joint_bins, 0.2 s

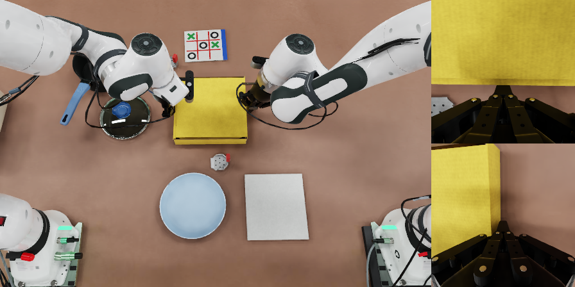R joints 15 31 28 -127 -6 165 44, 405 -85 31, 0 26 -96, 0 -96 -26, 0. L joints -9 25 -31 -132 28 153 28, 401 176 40, 2 -2 -100, -100 -1 -2, 0. Camera -108 16 1032, 36 1 -93, 0 -100 -1

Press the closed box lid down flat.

126 127 129 126 128 129 126 0 130 127 128 126 128 129 129 0
